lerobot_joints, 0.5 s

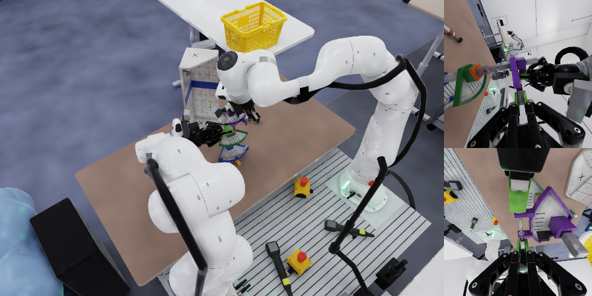R joints 32 7 24 -91 -15 78 -22, 348 -33 285, 1 -35 -94, 99 -14 6, 13. L joints -9 -5 0 -139 -84 84 51, 363 73 272, -31 -95 0, -6 2 100, 14. Camera -274 578 1171, 50 -38 -78, -60 -80 0
{"right_j1.pos": 32.2, "right_j2.pos": 7.2, "right_j3.pos": 24.2, "right_j4.pos": -90.7, "right_j5.pos": -15.1, "right_j6.pos": 78.3, "right_j7.pos": -22.2, "right_grip.pos": 15, "left_j1.pos": -9.3, "left_j2.pos": -4.6, "left_j3.pos": -0.2, "left_j4.pos": -138.7, "left_j5.pos": -84.0, "left_j6.pos": 84.3, "left_j7.pos": 50.5, "left_grip.pos": 16}

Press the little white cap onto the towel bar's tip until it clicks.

{"right_j1.pos": 33.1, "right_j2.pos": 9.5, "right_j3.pos": 24.5, "right_j4.pos": -88.0, "right_j5.pos": -15.7, "right_j6.pos": 77.5, "right_j7.pos": -21.3, "right_grip.pos": 0, "left_j1.pos": -9.3, "left_j2.pos": -4.6, "left_j3.pos": -0.2, "left_j4.pos": -138.7, "left_j5.pos": -84.0, "left_j6.pos": 84.3, "left_j7.pos": 50.5, "left_grip.pos": 0}
